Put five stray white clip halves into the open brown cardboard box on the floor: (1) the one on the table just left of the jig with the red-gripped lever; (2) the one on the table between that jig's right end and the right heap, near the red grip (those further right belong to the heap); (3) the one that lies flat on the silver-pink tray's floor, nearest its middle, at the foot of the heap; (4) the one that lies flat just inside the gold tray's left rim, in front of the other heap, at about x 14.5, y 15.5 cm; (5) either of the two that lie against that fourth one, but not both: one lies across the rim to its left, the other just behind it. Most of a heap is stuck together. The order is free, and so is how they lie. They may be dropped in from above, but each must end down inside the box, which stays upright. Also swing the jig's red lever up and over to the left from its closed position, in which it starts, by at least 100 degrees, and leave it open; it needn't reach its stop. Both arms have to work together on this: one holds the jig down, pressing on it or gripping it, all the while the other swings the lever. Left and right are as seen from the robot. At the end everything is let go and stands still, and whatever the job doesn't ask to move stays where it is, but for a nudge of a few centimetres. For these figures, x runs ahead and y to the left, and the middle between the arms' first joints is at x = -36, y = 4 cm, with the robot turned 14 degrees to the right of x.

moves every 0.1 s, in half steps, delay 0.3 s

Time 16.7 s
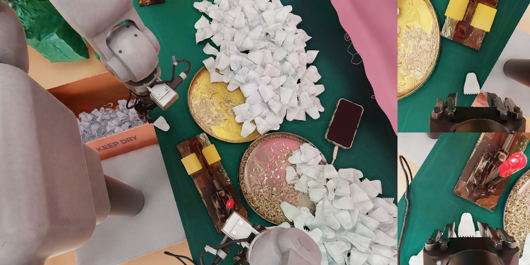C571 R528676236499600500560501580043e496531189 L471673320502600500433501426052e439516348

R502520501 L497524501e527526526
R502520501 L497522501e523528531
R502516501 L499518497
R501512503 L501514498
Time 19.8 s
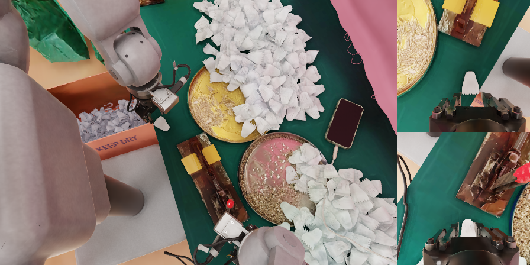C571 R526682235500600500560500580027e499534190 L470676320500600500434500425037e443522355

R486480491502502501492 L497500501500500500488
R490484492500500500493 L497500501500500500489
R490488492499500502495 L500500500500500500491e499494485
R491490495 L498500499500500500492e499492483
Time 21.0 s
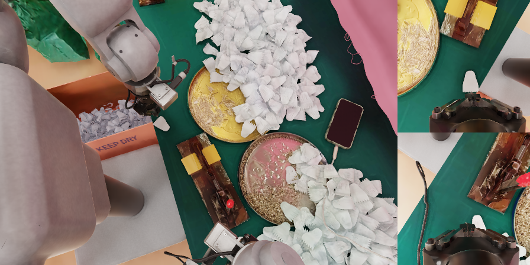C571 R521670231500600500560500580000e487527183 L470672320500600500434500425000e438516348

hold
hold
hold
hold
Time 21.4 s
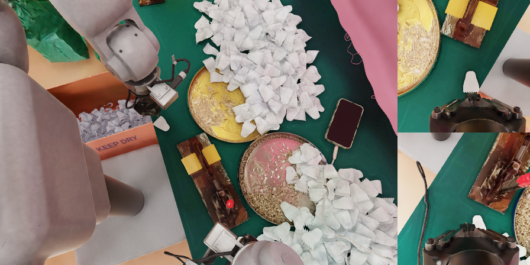C571 R521670231500600500560501580000e487527183 L471671320501600500434501425000e437516348

hold
R500500500500500500540 L498500499500500500540
R500500500500500500540 L498500499500500500540
R500500500500500500535 L500502500500500500540
R500500500500500500515 L500502500500500500526
R500500500500500500505 L500500500500500500513
L500500500500500500506
hold
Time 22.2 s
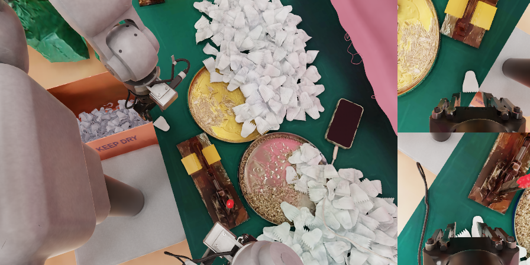C571 R521670231499600500560501580039e487527183 L470671320501600500434500425039e437516348

hold
hold
hold
R521512512500494500500 L500514500
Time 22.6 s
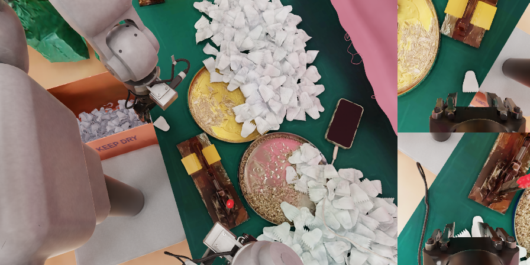C571 R521670231499600500560501580043e488527184 L470671320501600500434500425053e438516348

R541522522500488500500 L500526500
R538518519501490498500 L498522499
R525522513 L497520501
R516530510 L502522501
R514528507 L497520501e523520520
R511522506 L500522500e523524525
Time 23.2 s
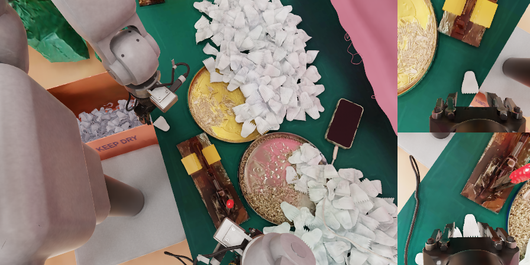C571 R526674234499600500556500583043e493530187 L470675320501600500434500425053e442518348

R508520503 L499522497
R504520501 L501520498
R504516501 L501516498
R504512501 L502514501e515518518
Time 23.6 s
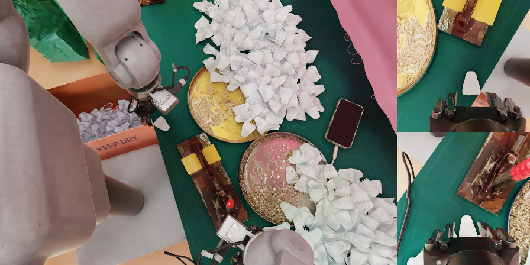C571 R527679235499600500556500583043e497533189 L470679320500600500434501425053e446521351

R506510502 L500512500e511518523
R506510502 L501512498
R506510502 L501512498
R506510502 L503510499
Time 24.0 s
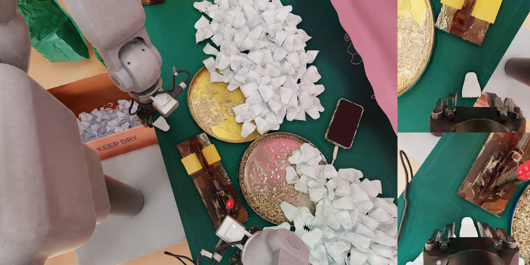C571 R527682235499600500556500583043e499534190 L470682320501600500434501425053e450524352

R506506502 L503508499
R506502502 L502504501e502508511
R504502501 Le498506512
R504502501
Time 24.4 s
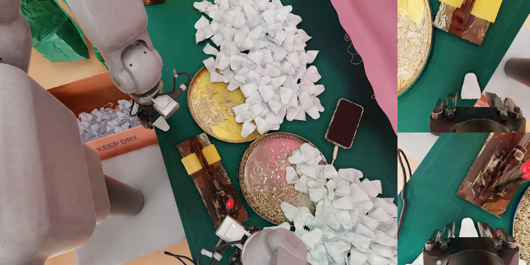C571 R527684235499600500556500583043e500535190 L470684320500600500434500425053e452527354

R504502501
R502502501
hold
R504502501
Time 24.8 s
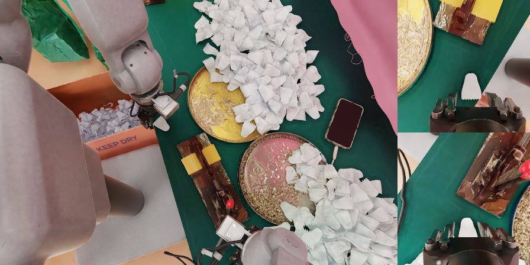C571 R527684235499600500556500583043e500535190 L470685320500600500434500425053e452527355

R504502501
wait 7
R502502501498500499494 L500500500500500500494
R502502501498500499494 L500500500500500500494
R502502501500500500488 L500500500500500500488
R501502498500500500488 L500500500500500500488
R501502498500500500488 L500500500500500500488
R501502498500500500488 L500500500500500500488
R502502501500500500488 L500500500500500500488
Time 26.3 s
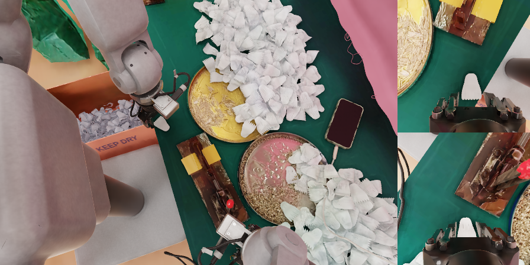C571 R528684235499600500556500583034e501535191 L470685320500600500434500425043e452527356

R502500501500500500488 L500500500500500500488
R500500500500498500494 L500500500500500500494
R500500500500498500494 L500500500500500500494
R492498497500500500494 L500474500500500500494
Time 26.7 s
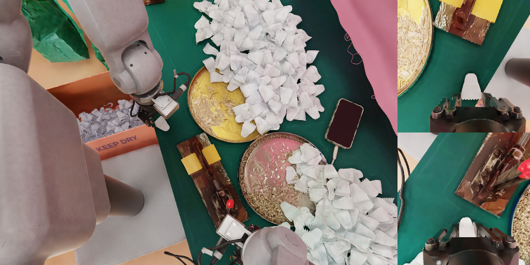C571 R528684235499600500556500583025e501535191 L470685320500600500434500425036e452527356

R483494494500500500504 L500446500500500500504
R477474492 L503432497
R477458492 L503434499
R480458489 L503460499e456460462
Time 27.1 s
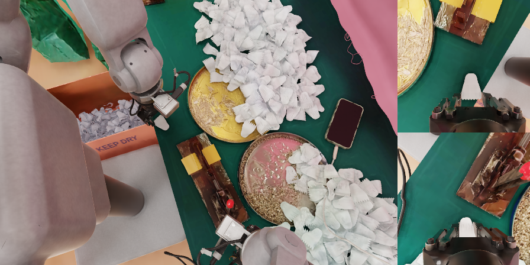C571 R527684235499600500555500583025e500535191 L470683320500600500434500425036e450527356

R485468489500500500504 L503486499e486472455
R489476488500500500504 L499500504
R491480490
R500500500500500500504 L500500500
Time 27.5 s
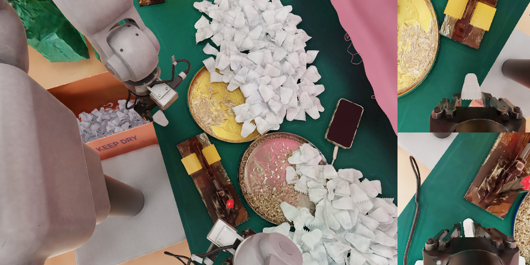C571 R523677233499600500555501583019e494531187 L471672320501600500433500425036e437518353

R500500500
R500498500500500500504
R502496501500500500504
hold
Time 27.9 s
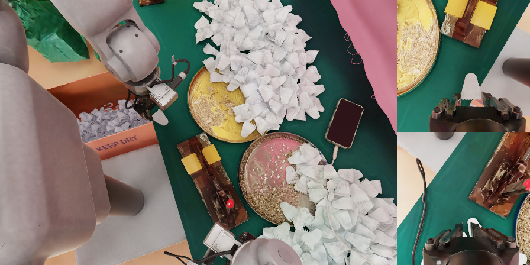C571 R521674231499600500556501583012e490529185 L470672320501600500433500425036e438517350

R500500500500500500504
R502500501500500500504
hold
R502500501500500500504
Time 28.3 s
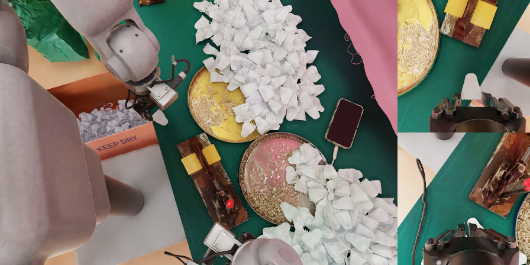C571 R521674231499600500556501583005e490529185 L470672320500600500434500425036e438517350

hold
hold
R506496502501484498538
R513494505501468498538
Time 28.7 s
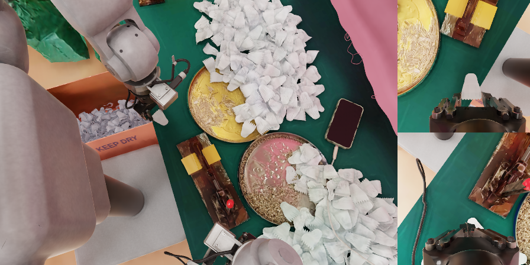C571 R521674231499600500556501583000e490529185 L470672320501600500434500425036e438517350

R511496504501478498530
R513494505501480498511
R511496506500476500500
R514494507500476500500
R513496505501478498500
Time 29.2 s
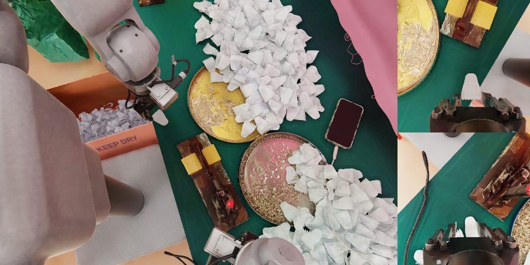C571 R523673231499600500544500590036e490529185 L470672320501600500434500425036e438517350

R513496505501478498500
R511496506500478500500
R511496506501482498500
R507496504501492498500
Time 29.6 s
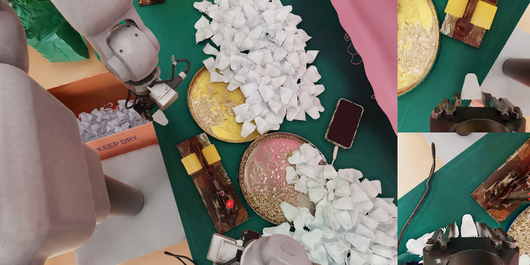C571 R524673232499600500529501596038e491529186 L470672320501600500434500425036e438517350

hold
hold
hold
hold
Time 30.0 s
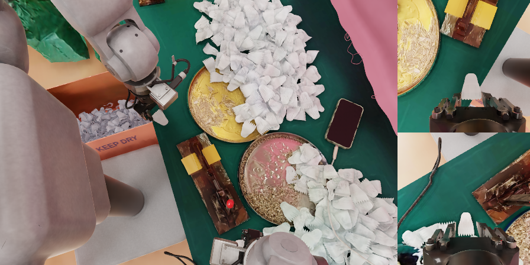C571 R526672232499600500518500598038e492529186 L470672320501600500434500425036e438517350

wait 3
R500520500
R500536500
R497540497
R498532499
R500526500
R503522499
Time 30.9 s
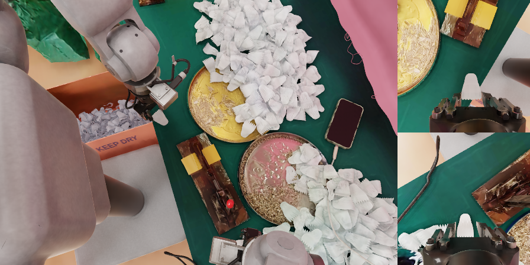C571 R526675233499600500517500598038e493531186 L470672320501600500434500425036e438517350

R503518499
R503514499
R500512500
R503512499
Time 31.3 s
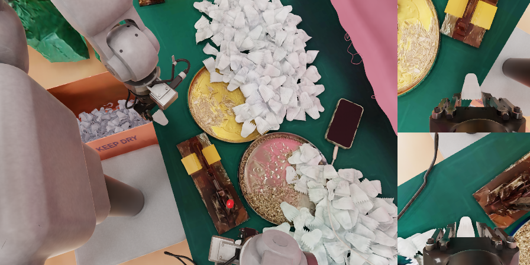C571 R526681233499600500517500598038e497534188 L470672320501600500434500425036e438517350

R501508498
R502508501
R502510501
R502508501
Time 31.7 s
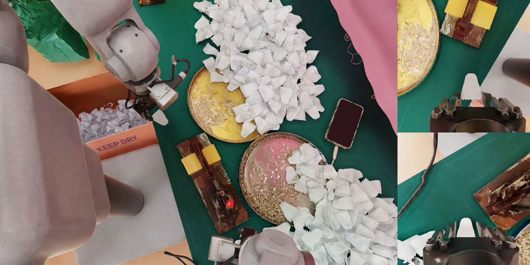C571 R526683233499600500517500598038e499535188 L470672320501600500434500425036e438517350

hold
hold
hold
hold
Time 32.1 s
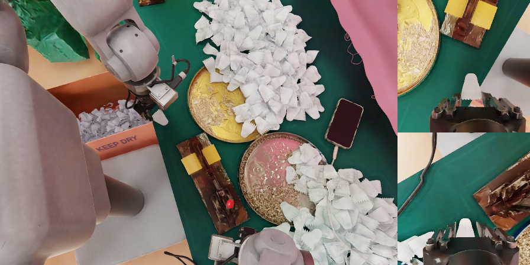C571 R526684233499600500517500598038e500536189 L470672320501600500434500425036e438517350

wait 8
R501502498500500500494
R501502498500500500494
R501502498500500500488
R501502498498500499488
R501502498498500499488
R499502497500500500488
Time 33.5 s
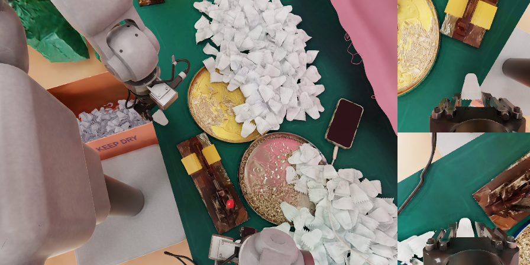C571 R526684233499600500517500598032e500536189 L470672320501600500434500425036e438517350

R499502497500500500488
R499502497500500500494
R501502498500500500494
R495496502500500500494
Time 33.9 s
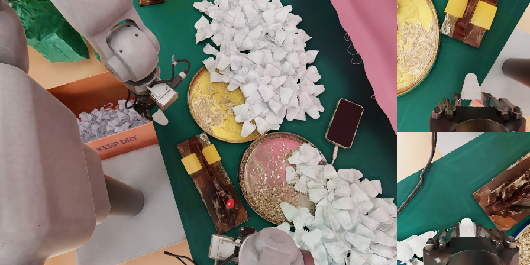C571 R526684233499600500517500598024e500536189 L470672320501600500434500425036e438517350

R489492507500500500504
R487472508
R489456507
R482438492
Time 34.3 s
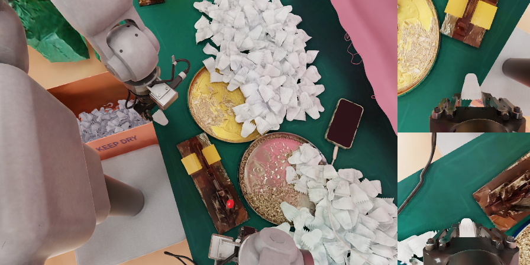C571 R526684233499600500517500598024e499535189 L470672320501600500434500425036e438517350

R470430475
R477456480
R490488492
R494502498
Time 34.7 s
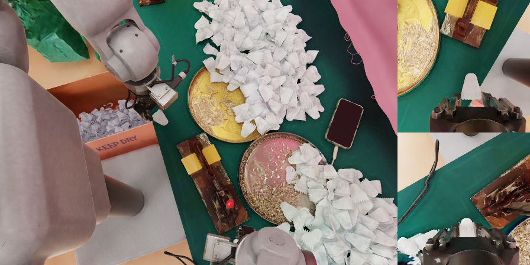C571 R523674233500600500517500599024e493530186 L470672320501600500434500425036e438517350

R496502499
hold
R496502499
R496502499
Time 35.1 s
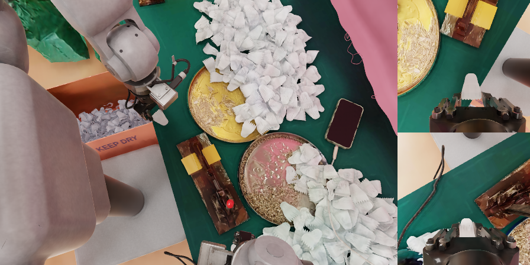C571 R521670231500600500517500599024e487528183 L470672320501600500434500425036e438517350

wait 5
L502500505e498498499
L506496519501498498500e489496502
L516490541502496494500e473492506
L521484562503492492500e458490511
L521480581503490491500e446490515
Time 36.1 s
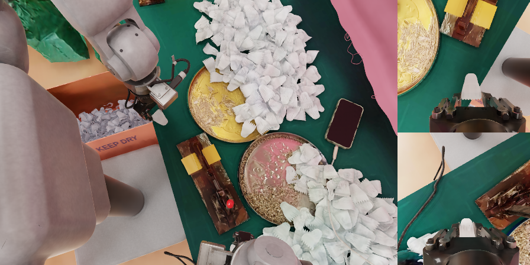C571 R521670231500600500517500599024e487528183 L470672321500600500434500425036e437517350

L514478596503488491500e435490516
L504476607503486492500e427492517
L490474615503486492500e420494519
L475476618502486494500e413498521
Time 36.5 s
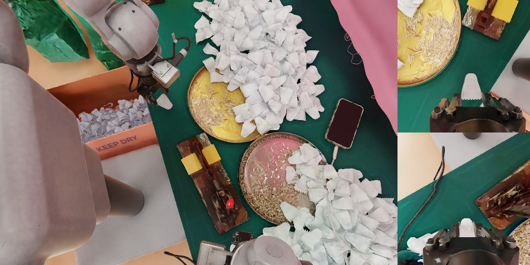C571 R521670231500600500517500599024e487528183 L473669334505600502437505423036e428515352

L452482615501486498500e410504522
L436490607498484499500e407510523
L422498594496484501500e408516521
L407508580492486504500e410520522
